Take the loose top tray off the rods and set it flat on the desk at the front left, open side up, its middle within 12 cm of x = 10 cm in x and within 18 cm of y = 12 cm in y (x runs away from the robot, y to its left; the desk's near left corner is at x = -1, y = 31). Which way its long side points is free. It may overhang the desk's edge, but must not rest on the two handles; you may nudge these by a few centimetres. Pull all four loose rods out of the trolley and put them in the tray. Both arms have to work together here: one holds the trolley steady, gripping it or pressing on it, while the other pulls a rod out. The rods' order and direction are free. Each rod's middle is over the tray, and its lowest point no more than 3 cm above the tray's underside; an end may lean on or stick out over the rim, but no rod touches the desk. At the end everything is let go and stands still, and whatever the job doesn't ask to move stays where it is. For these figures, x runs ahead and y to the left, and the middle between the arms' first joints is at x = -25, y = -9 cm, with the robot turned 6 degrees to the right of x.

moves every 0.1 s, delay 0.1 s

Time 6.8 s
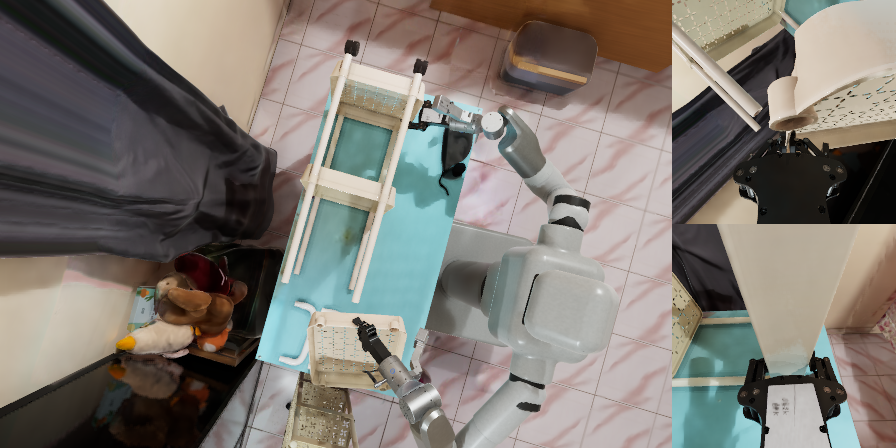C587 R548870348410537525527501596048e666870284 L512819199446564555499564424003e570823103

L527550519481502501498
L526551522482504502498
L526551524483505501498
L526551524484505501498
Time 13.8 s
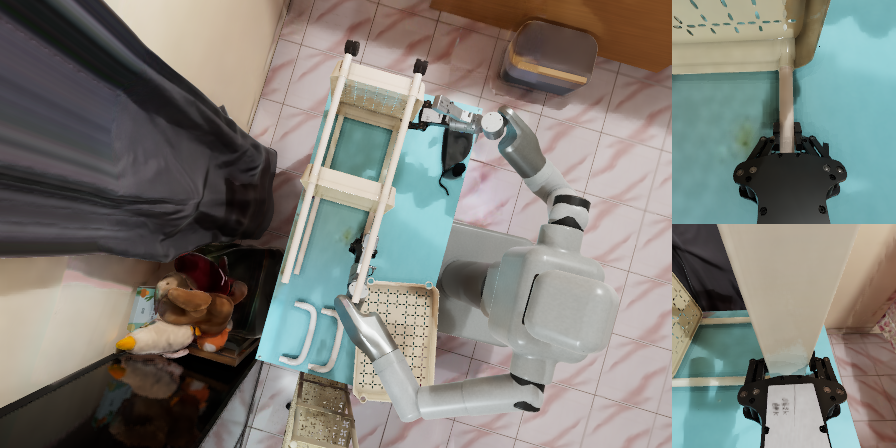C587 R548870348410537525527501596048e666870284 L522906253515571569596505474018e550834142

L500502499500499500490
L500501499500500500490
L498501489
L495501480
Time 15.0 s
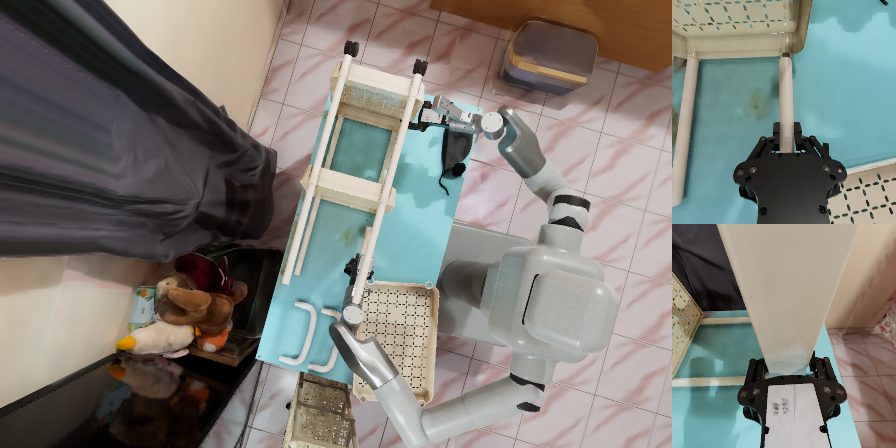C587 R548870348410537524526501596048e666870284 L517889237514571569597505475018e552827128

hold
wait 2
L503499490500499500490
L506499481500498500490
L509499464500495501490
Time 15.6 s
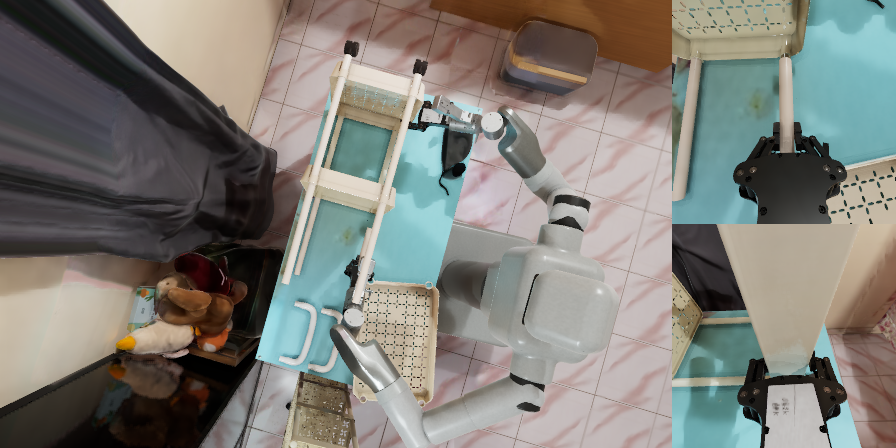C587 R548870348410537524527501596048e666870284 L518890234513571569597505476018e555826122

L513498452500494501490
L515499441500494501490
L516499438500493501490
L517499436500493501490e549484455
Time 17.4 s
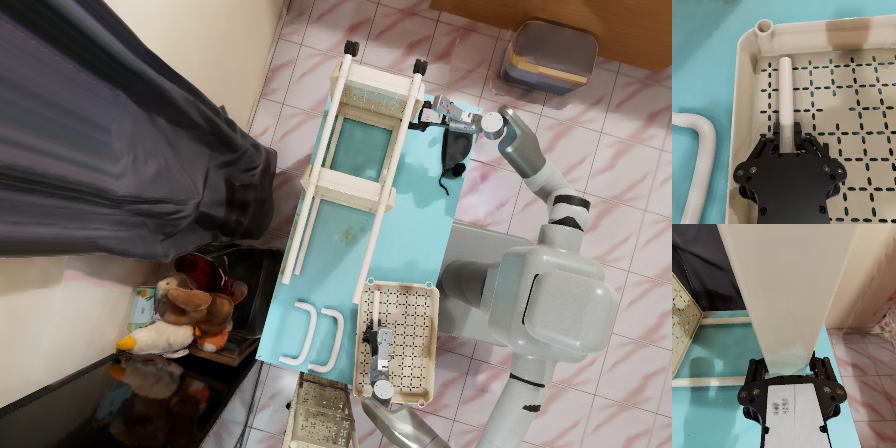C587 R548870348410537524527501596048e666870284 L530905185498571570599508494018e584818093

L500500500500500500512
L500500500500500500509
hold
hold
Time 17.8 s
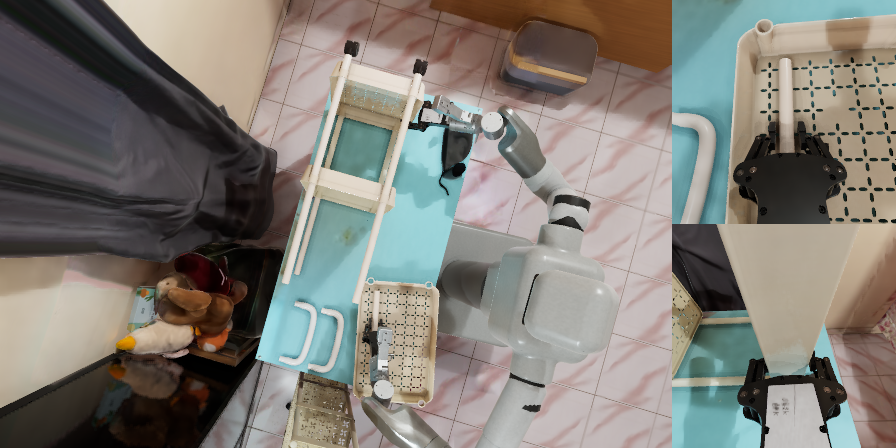C587 R548870348410537524527501596048e666870284 L530905185498571570599508494029e584817093

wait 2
L500489500
L500479500
L491461504500500502500
L484450508499501503500
L463463521497503506500
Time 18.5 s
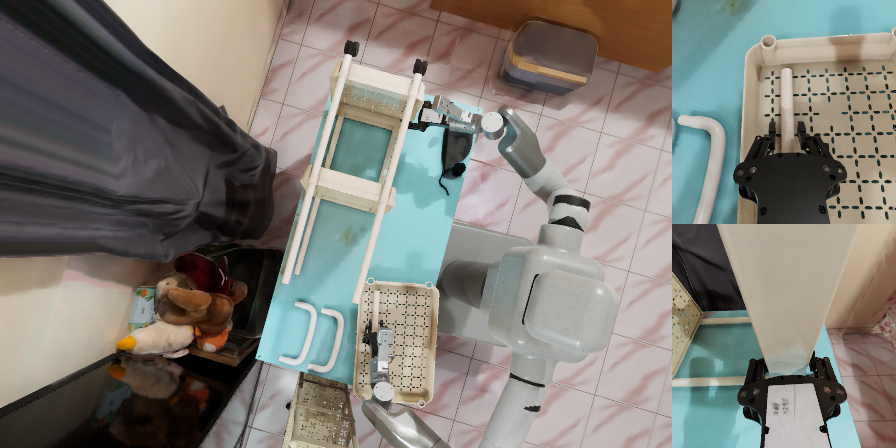C587 R548870348410537524527501596048e666870284 L528893186498572569599508494029e582816094

L446483530495503508500
L439493538494504508506
L439494537494504508506
L438494538495503508507e456521547
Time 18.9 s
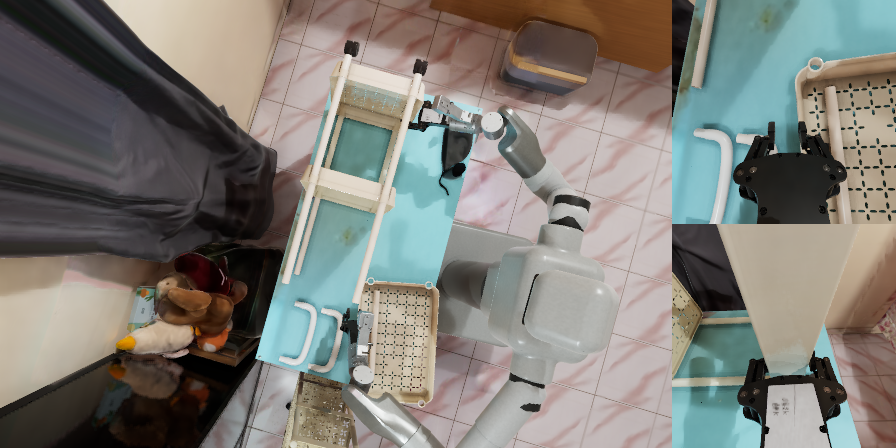C587 R548870348410537524527501596048e666870284 L505889198494578562597518487034e568822106

L439496536494503508500e459517552
L440496538495503507500
L440495538495504507500
L448498538494503506500
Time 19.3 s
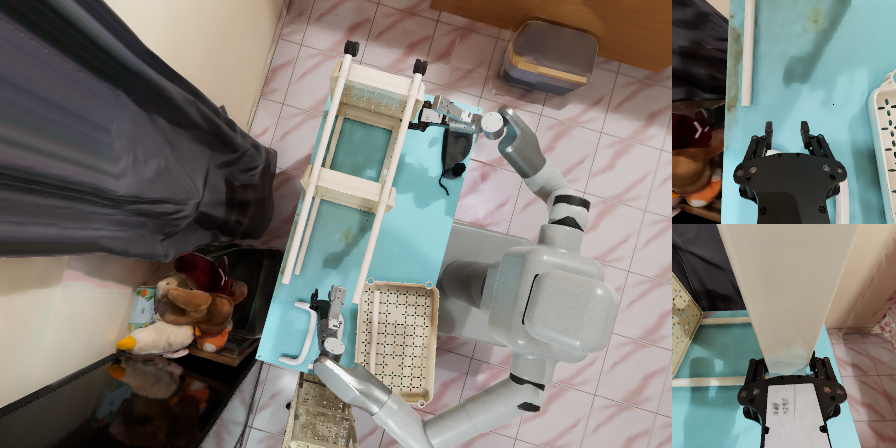C587 R548870348410537524527501596048e666870284 L481889212488582556594527480037e553826127

L456500538495502506500
L478504533497502503500
L496506527
L502504514
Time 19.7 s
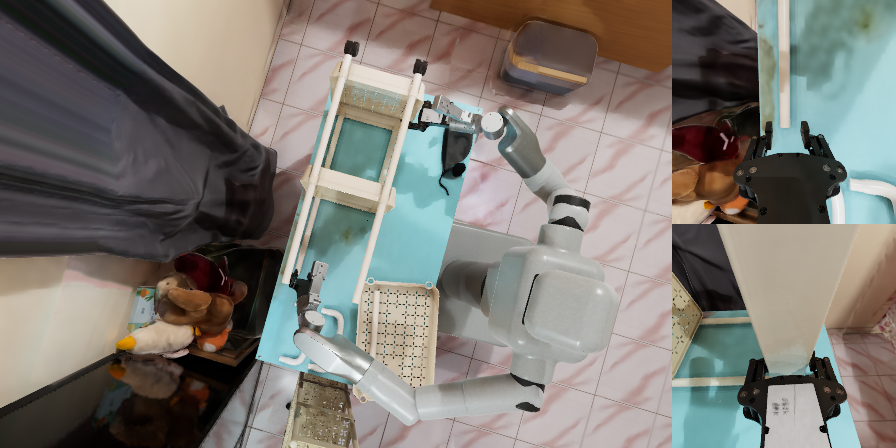C587 R548870348410537524527501596048e666870284 L471891226486584552592531476037e546825146

L501501504
hold
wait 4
L499509507
L498518516
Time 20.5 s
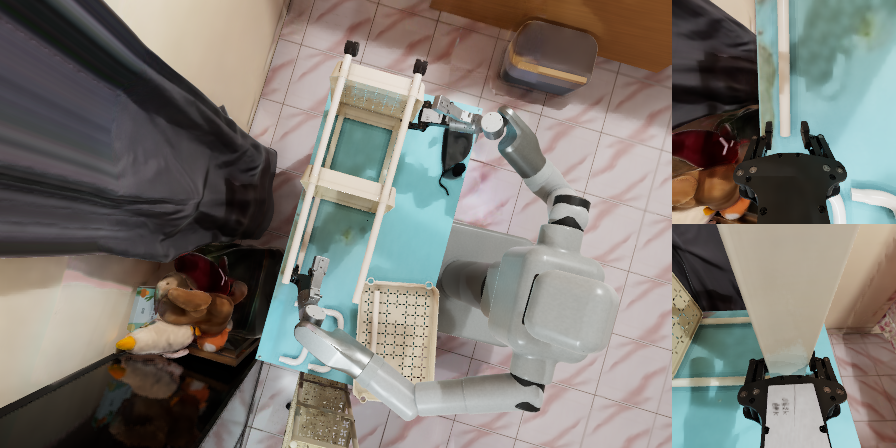C587 R548870348410537524527501596048e666870284 L470892227485584552592531477037e545826151

L500528528500500500494
L499533533500500500494
L500528527500500499489
L500520519500500499492
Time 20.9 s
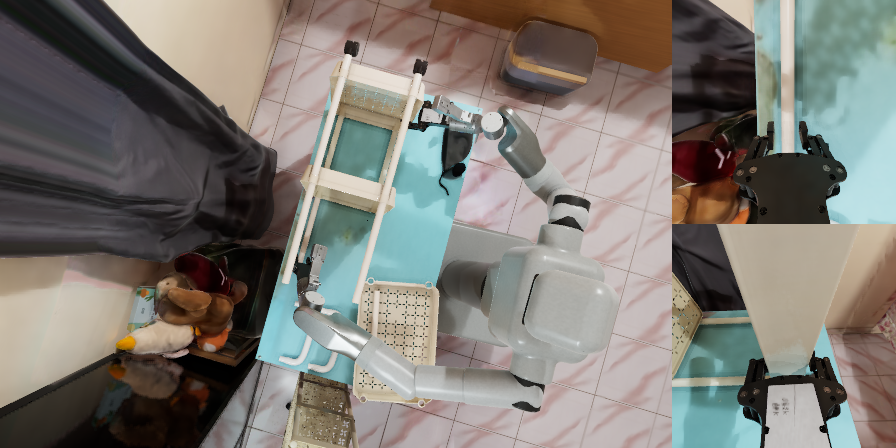C587 R548870348410537524527501596048e666870284 L470904238485584552592531476030e546828162

L499509508500500500477
L500503503500500500481
L500500501500500500489
L500499501500500500490
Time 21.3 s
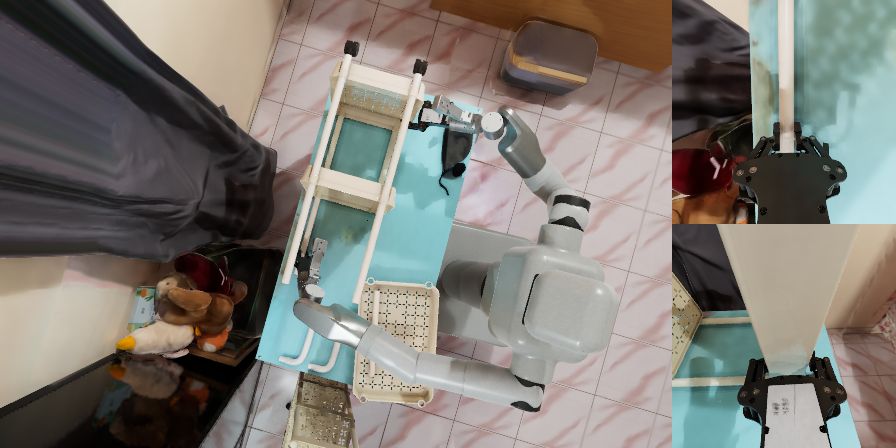C587 R548870348410537524527501596048e666870284 L470906240485584552592531477018e547828171

L500499501500500500490
L495499497
L491500494
L490500484
L489499474
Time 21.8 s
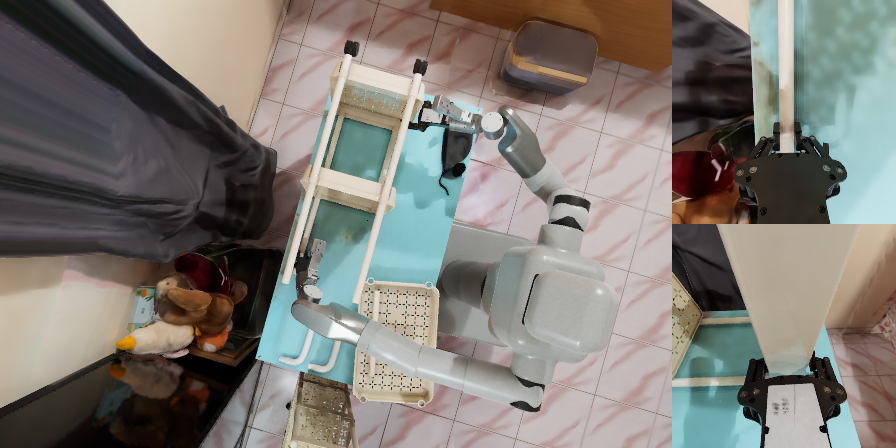C587 R548870348410537524527501596048e666870284 L469906240486584553592531475018e547827172

L488493467
L491486472
L495469483
L496456488
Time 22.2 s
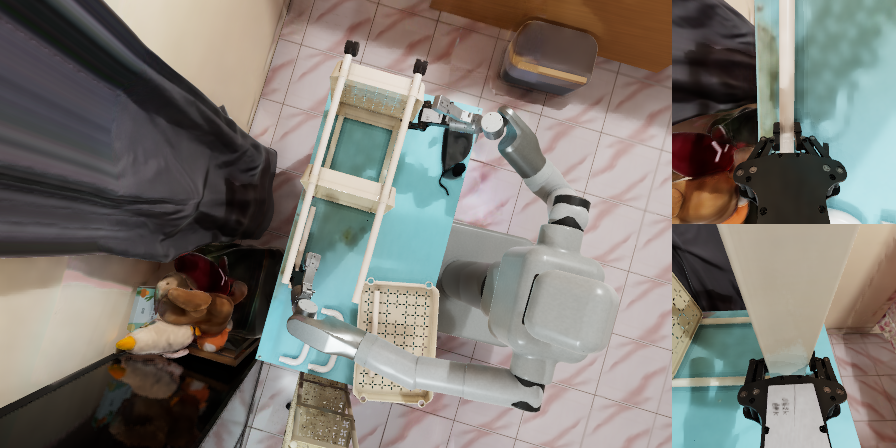C587 R548870348410537525527501596048e666870284 L465902227486585550593529477018e545826164

L495459493
L496469495
L499484499
L499492501
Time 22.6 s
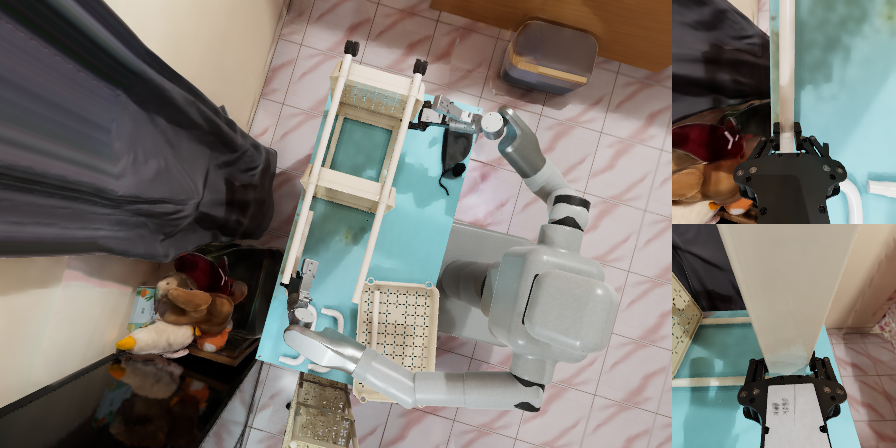C587 R548870348410537525527501596048e666870284 L463890224485585551592530477018e544822156

L501497502
L501498502
hold
hold
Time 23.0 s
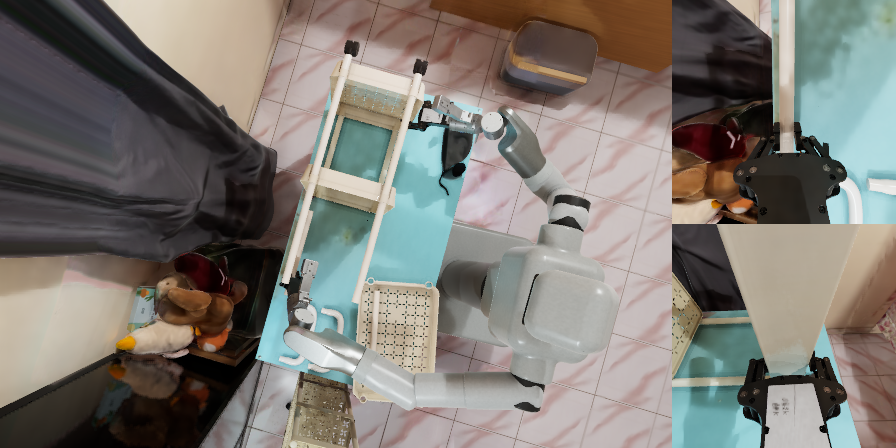C587 R548870348410537525527501596048e666870284 L464890225485584552592531477018e544822152

hold
L508499493
L516499486500499499490
L530501473500497497490
L542501466500497496490
L549501458499498496490
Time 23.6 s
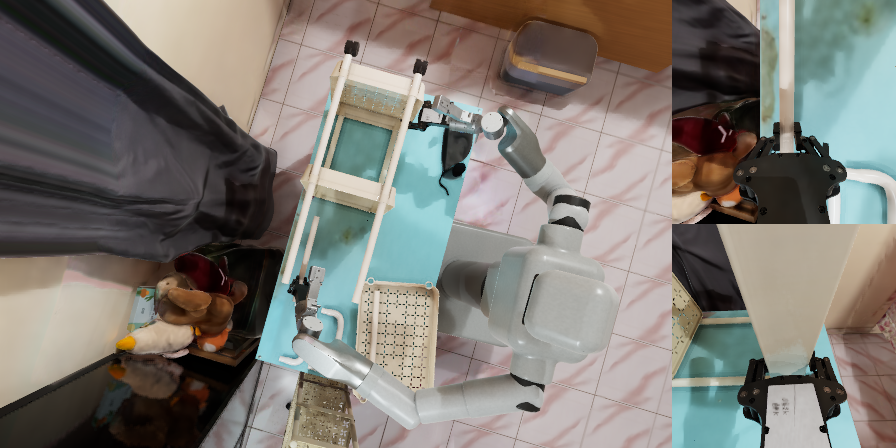C587 R548870348410537525527501596048e666870284 L474889216486585551594527480018e549823136

L552501456499497496490
L553501455499497496490
L554502455499497496490
L554501455499497496490
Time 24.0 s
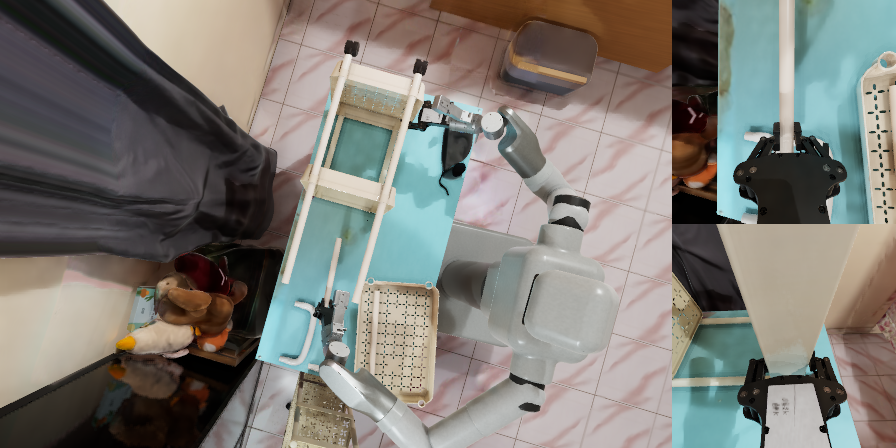C587 R548870348410537525527501596048e666870284 L495888198489586550596522484018e562822113

L554501455499497495490
L553501454499496495490
L553501454499496496490
L553501454498496496490
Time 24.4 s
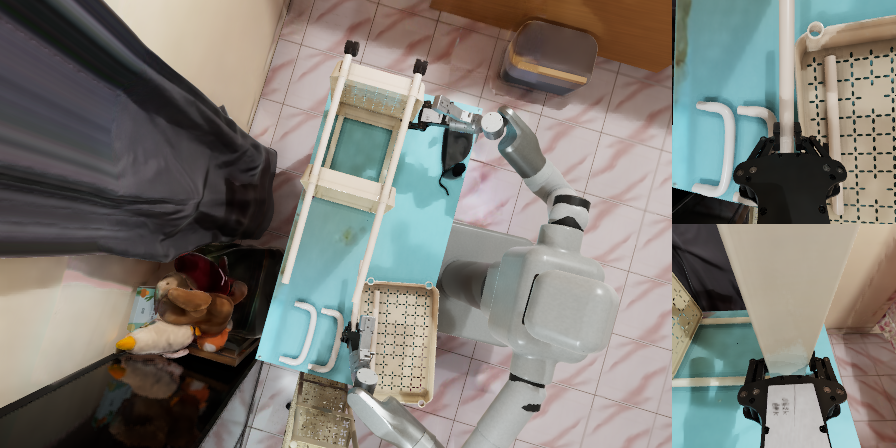C587 R548870348410537525527501596048e666870284 L517888180492587549598516489018e580815096

L554501454498496495490
L550509457499497495490
L545518458498497496490
L528532472498497497490
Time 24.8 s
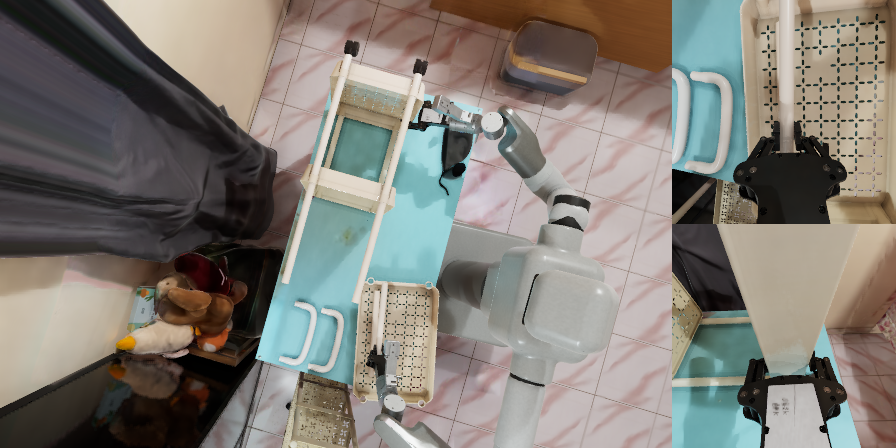C587 R548870348410537525527501596048e666870284 L535890162494588547599511493018e596805088

L513542485
L506536494
L504526497
L501513499
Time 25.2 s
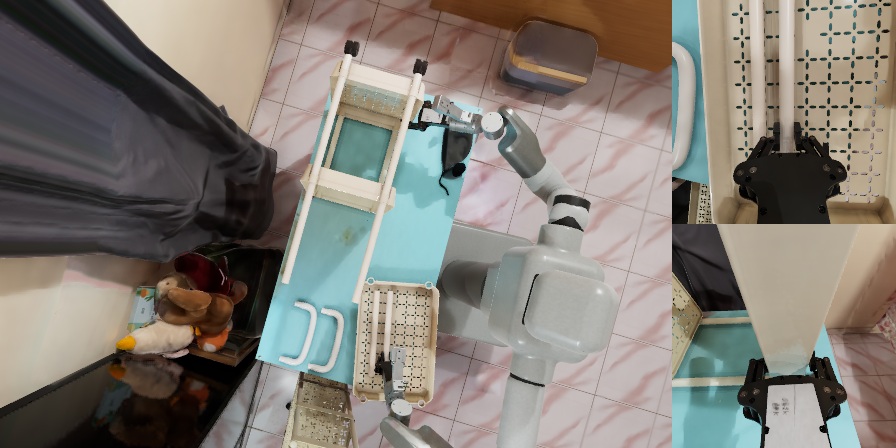C587 R548870348410537525527501596048e666870284 L538903158494588547599510495018e598803087

L502506499
hold
hold
hold
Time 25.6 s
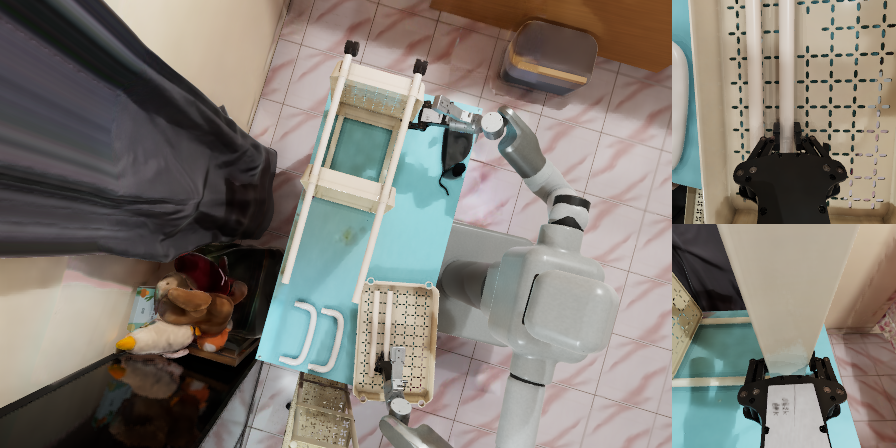C587 R548870348410537525527501596048e666870284 L539904158494588547599509495018e597804087

hold
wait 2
L500500500500500500514
L500500500500500500513
L500500500500500500509
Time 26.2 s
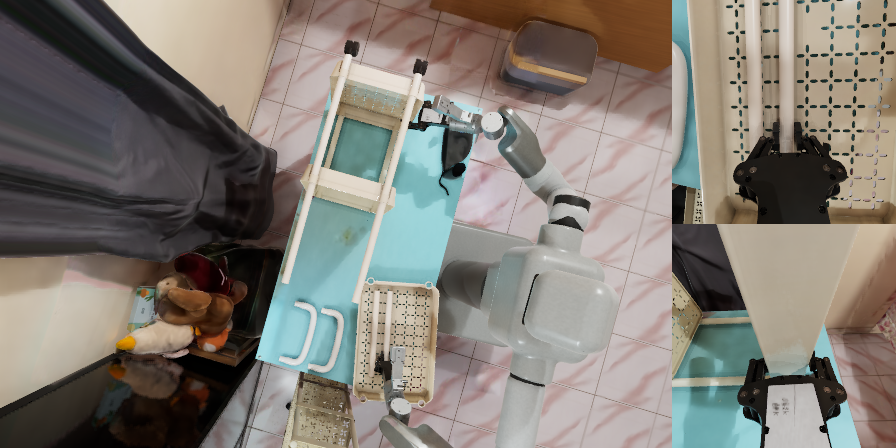C587 R548870348410537525527501596048e666870284 L539904158495588547599509495028e597804087

hold
hold
hold
hold
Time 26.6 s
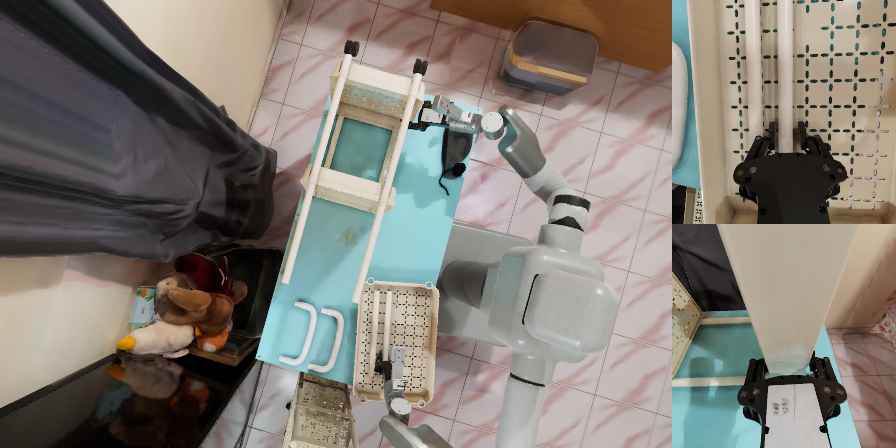C587 R548870348410537525527501596048e666870284 L539904158495588547599509495029e597804087

L500488500
L500477500
L492456504501501502500
L487443507502502503500
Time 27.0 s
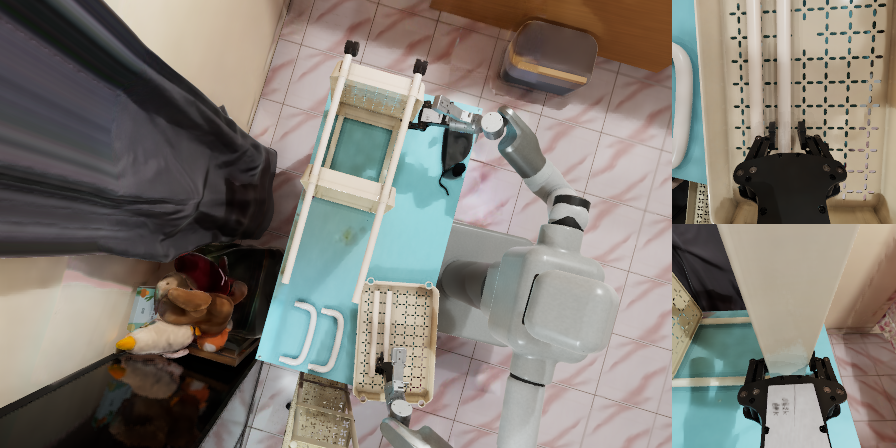C587 R548870348410537525527501596048e666870284 L539896159496588547600507494029e599802087

L471439515505503508500
L459443522507505511500
L454445526508506512500
L453446528508506512500
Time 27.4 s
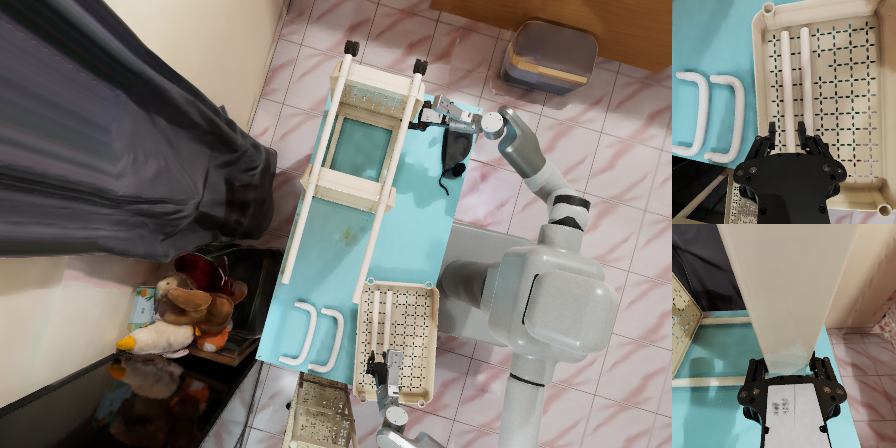C587 R548870348410537525527501596048e666870284 L526874166489583554597520489029e597803088

L454446528508506512505
L454445528509506512505
L454445527509505511505
L454445527508505511500
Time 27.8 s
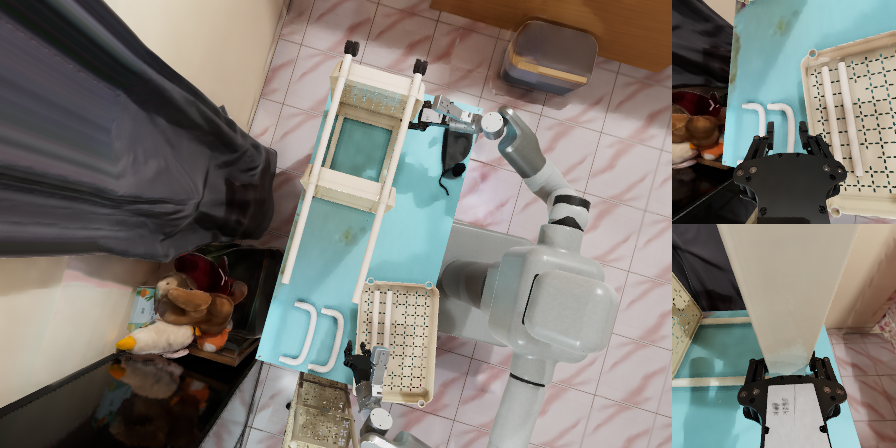C587 R548870348410537525527501596048e666870284 L508853178483574565592536484034e585808092

L455445528508506512500
L455445528508506512500e460514525
L455445527508506511500e459510529
L456444529510506511500
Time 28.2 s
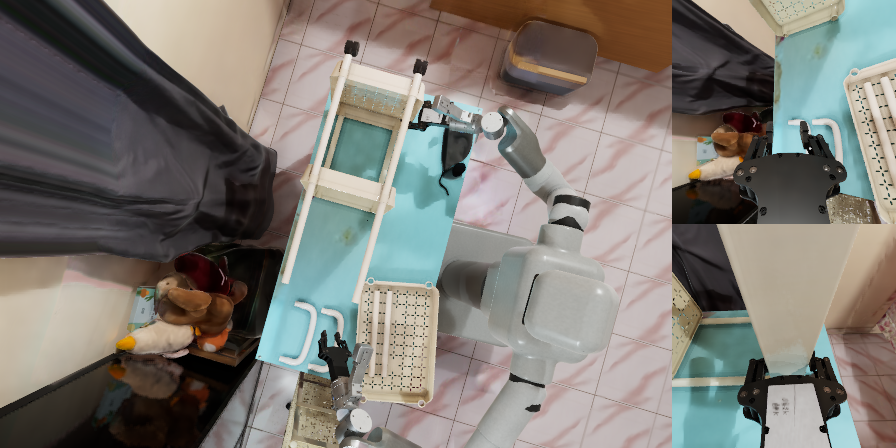C587 R548870348410537525527501596048e666870284 L490832189478563574584551481035e570812102

L456445528509505511505
L456444527508505511505
L464450538508505510505
L471455548507505508500
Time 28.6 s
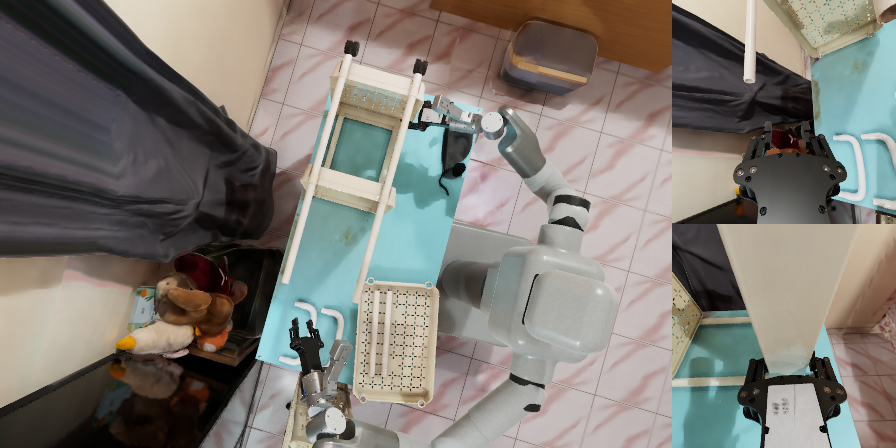C587 R548870348410537525527501596048e666870284 L472812201475551582573565482040e556811116

L492474557504504505500e480486531
L507489561502501502500e488492521
L513500547
L512500536
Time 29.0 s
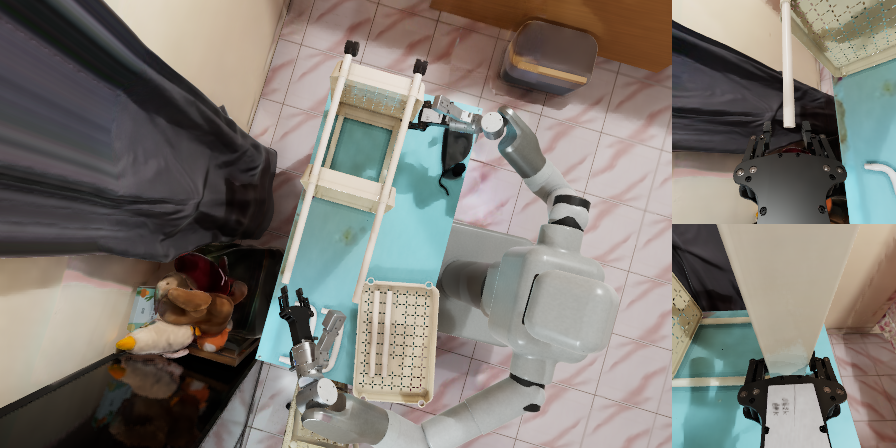C587 R548870348410537525527501596048e666870284 L472806223475546585570569483041e549808126

L505499517
L503499506
hold
hold
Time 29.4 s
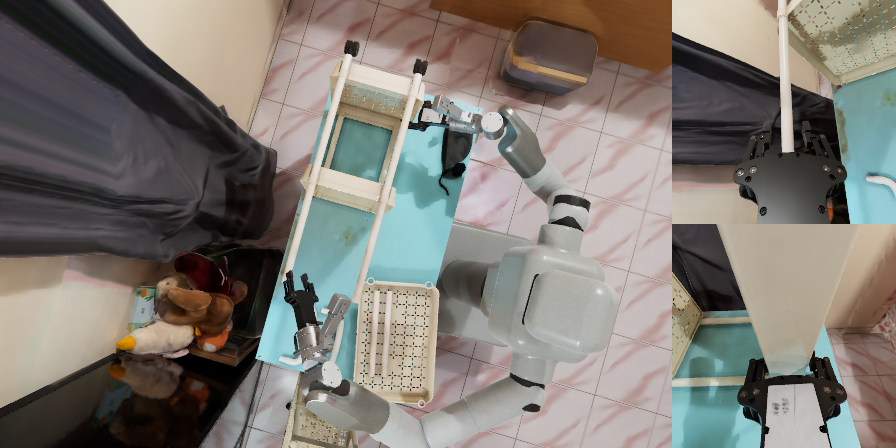C587 R548870348410537525527501596048e666870284 L473806227476546585570569482041e548808129

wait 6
L499504509
L497509518
L497516529500499500490
L494520533500498499490
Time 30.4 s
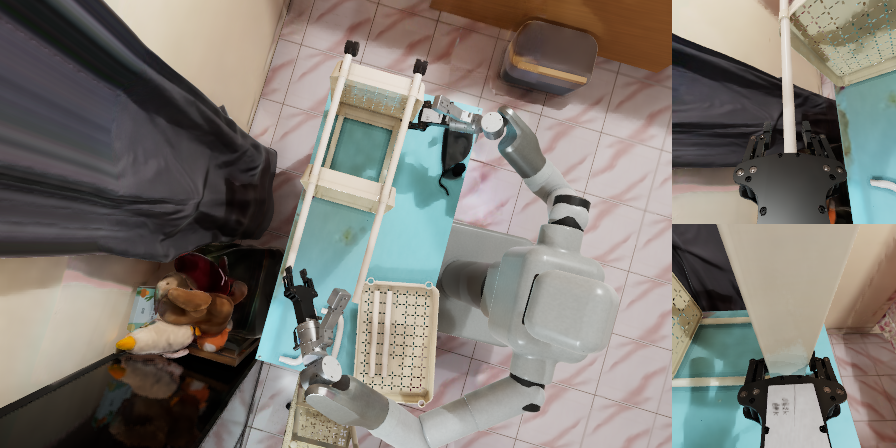C587 R548870348410537525527501596048e666870284 L471808233473546585570570484038e547808132

L495519527500500499490
L494515518500501499495
L495509507500500499476
L499505503500500499478
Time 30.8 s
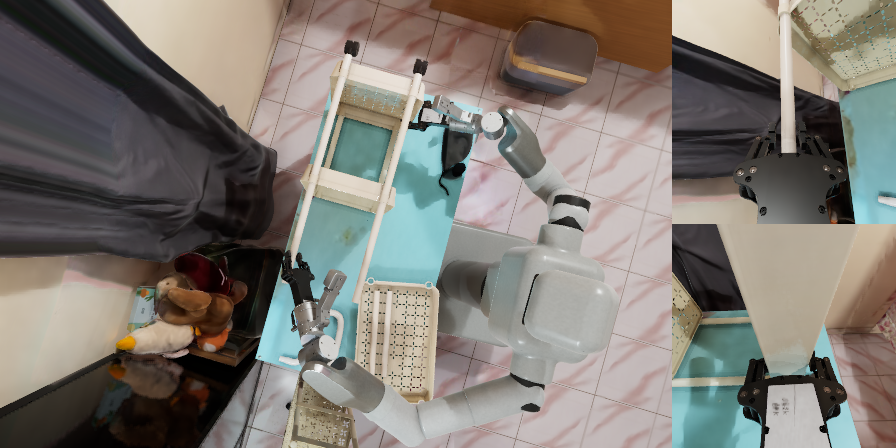C587 R548870348410537525527501596048e666870284 L470813241474546585570570484020e545810137

L500502501500500500487
L500502501500500500489
L500502501500500500489
L500502501500500500489
L495502496
L490501491
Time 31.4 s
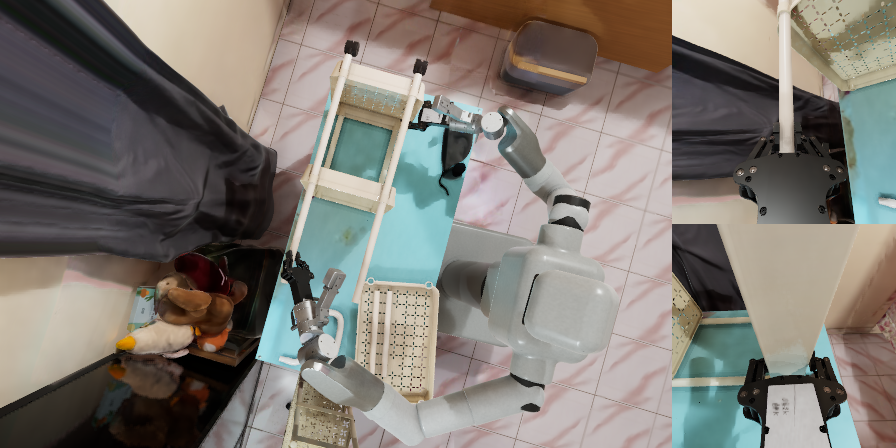C587 R548870348410537525527501596048e666870284 L469813241474546585570570484018e545810137

L488502479
L487501467
L486501461
L491500468
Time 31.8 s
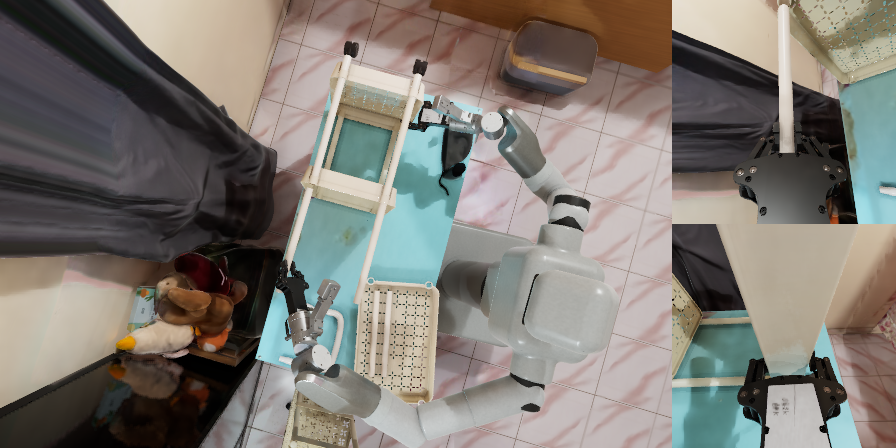C587 R548870348410537524526501596048e666870284 L465814231474546585570570483019e545809135

L496499483
L498499493
hold
hold
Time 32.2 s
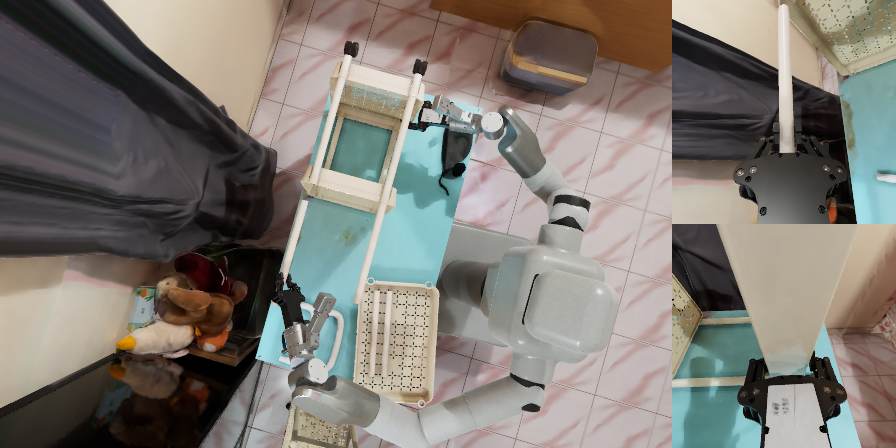C587 R548870348410537524527501596048e666870284 L464814227474547585570570484019e547810131

L509505493500500498490
L517512487500499496490
L530525477499498494490
L541532471499498492490
L547538465498498490490
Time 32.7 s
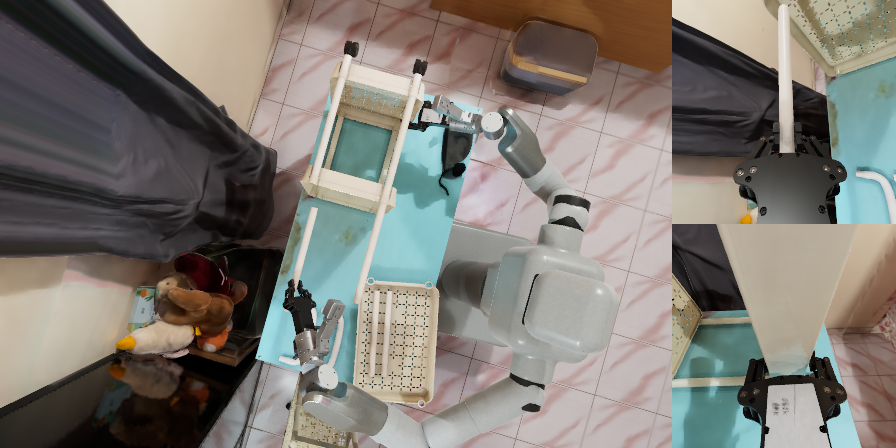C587 R548870348410537524527501596048e666870284 L475823219476549584576563485019e554814120

L550540463498498490490
L551541462498498490490
L551542462498497490490
L551542462498497490490
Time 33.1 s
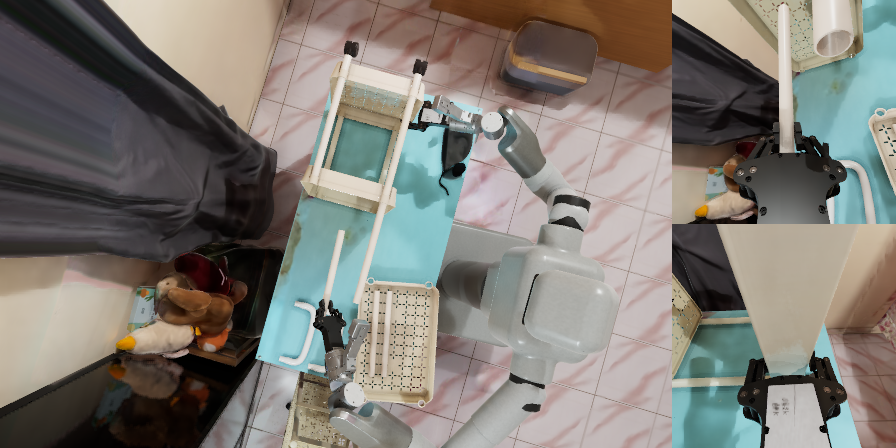C587 R548870348410537524527501596048e666870284 L495838204481553582585551487019e570816102

L552542462497498490490
L552542462497498489490
L553543462498497489490
L552544462498497489490
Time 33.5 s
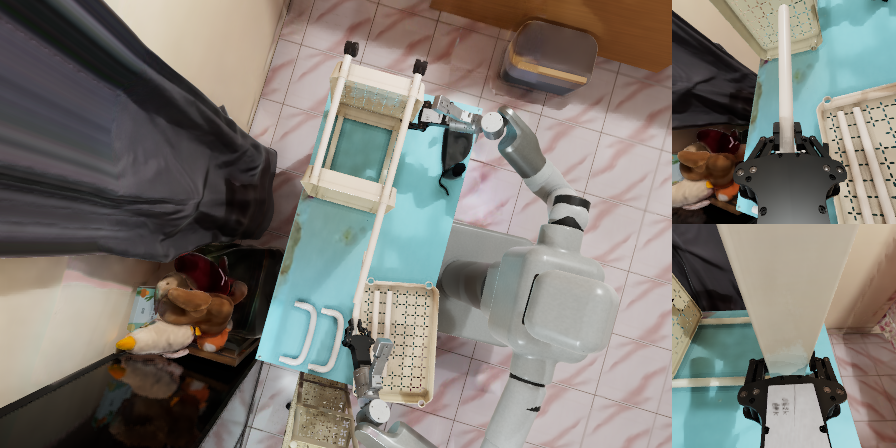C587 R548870348410537524527501596048e666870284 L516854189486557581591539489019e589808091

L553544461497497489490
L553543462497497489490
L553542462497497488490
L553541462498497488490e518465503
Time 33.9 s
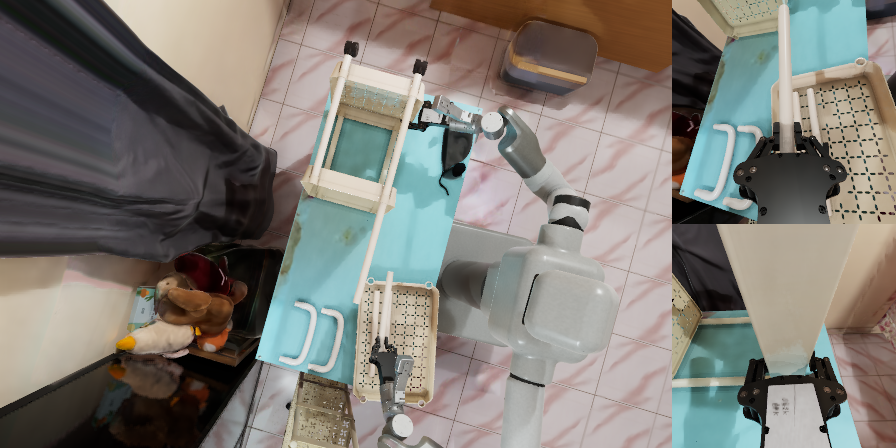C587 R548870348410537524527501596048e666870284 L537871174492562578596525491019e603795087

L553541462498497489490e511468505
L551545464497498488490
L547547466498498489490
L527549475499498494490
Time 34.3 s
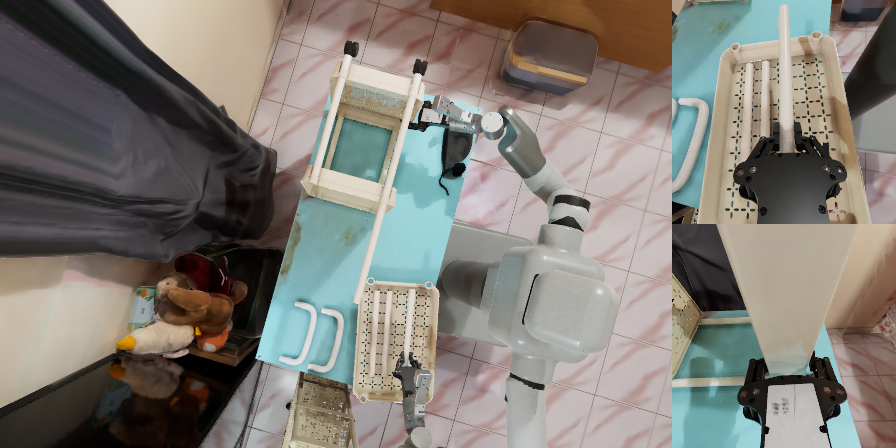C587 R548870348410537524527501596048e666870284 L556888160498564577599511493019e606789087

L511551484499498497490
L503539495
L503527498
L501513500
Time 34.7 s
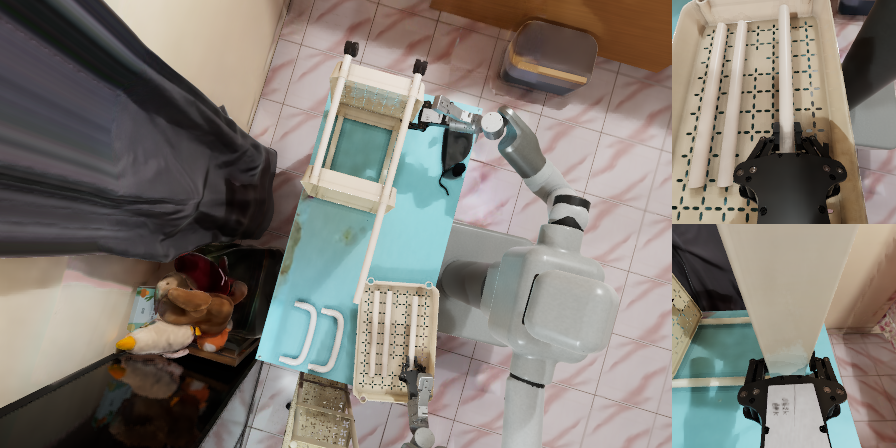C587 R548870348410537524527501596048e666870284 L559904156498565576599509495019e602795087

L501504500
hold
hold
L500501500500500500514
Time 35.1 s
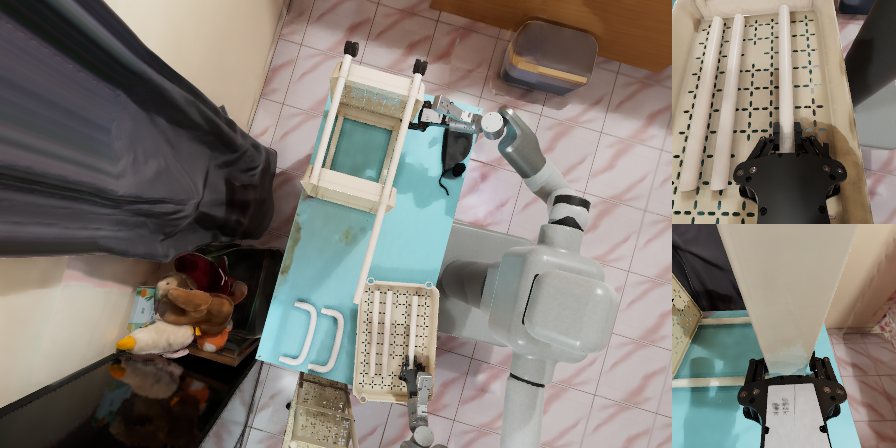C587 R548870348410537524527501596048e666870284 L559905156498565576599509495019e601796087

L500501500500500500512
L500500500500500500509
hold
hold
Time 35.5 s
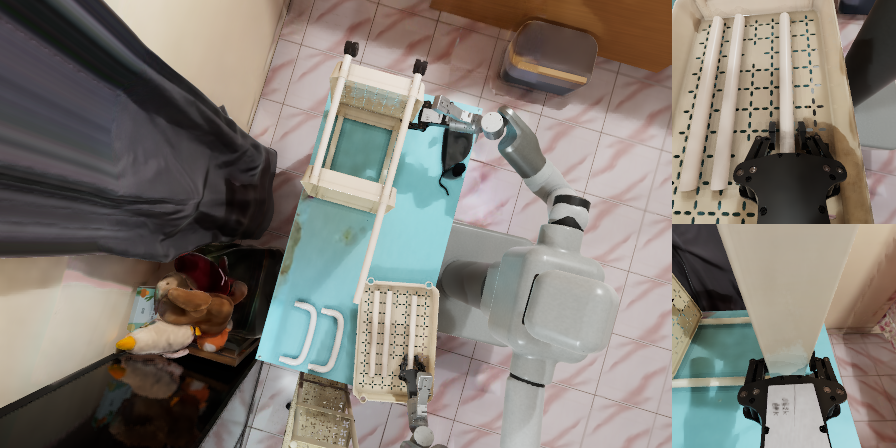C587 R548870348410537524527501596048e666870284 L559905156498564576599509495029e601796087

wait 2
L500489500
L500478500
L495458502500501501500
L492444505501501502500
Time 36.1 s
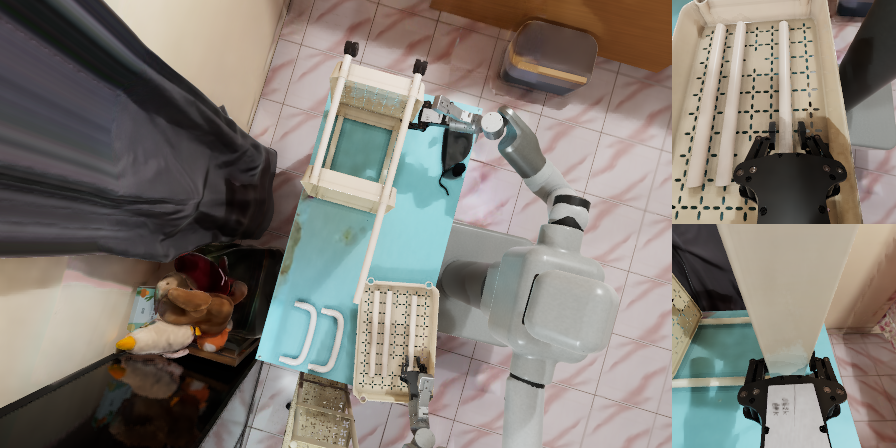C587 R548870348410537524527501596048e666870284 L560896156500564576600507494029e604791087

L480438515502502507500
L473440523503504510500
L469439528504505511500
L468440528504505511500
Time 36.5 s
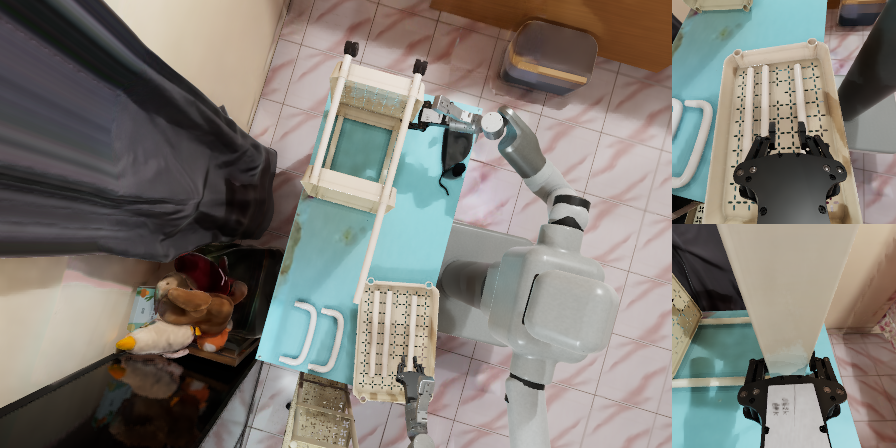C587 R548870348410537524527501596048e666870284 L550872164497561579598517491029e610784088

L468440528504505511506
L468441529504505511506
L468440530504505512505
L468440530505505512500
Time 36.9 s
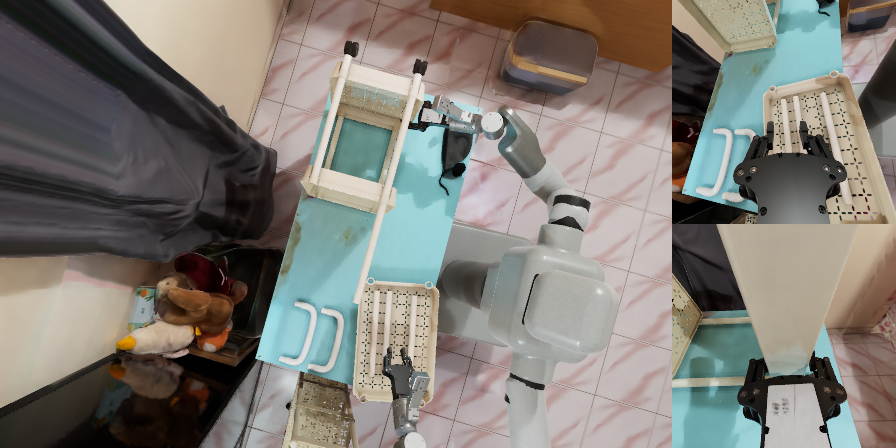C587 R548870348410537524527501596048e666870284 L538849175494556582594531486035e609788088

L468439529505505511500
L468439529505505511500
L467437530505505512500
L468437530505505512500
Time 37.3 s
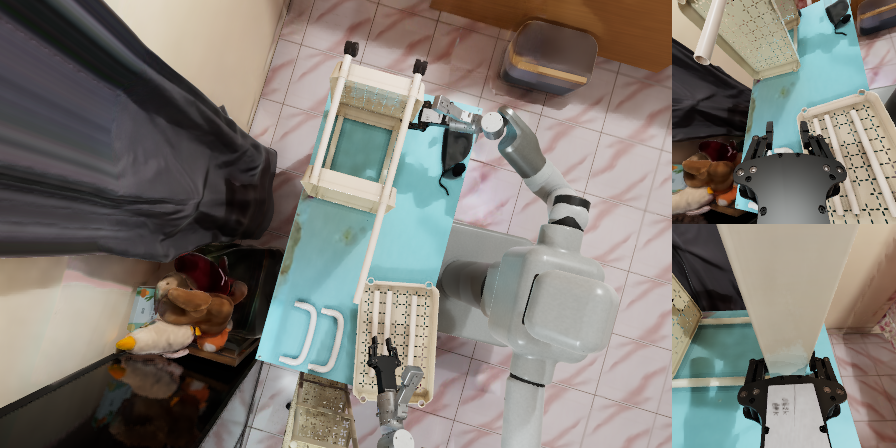C587 R548870348410537524527501596048e666870284 L525827186492551585587545482035e596801089

L473439538506505511506
L477442545506505510506
L491457558505504507500
L503471566504503505500
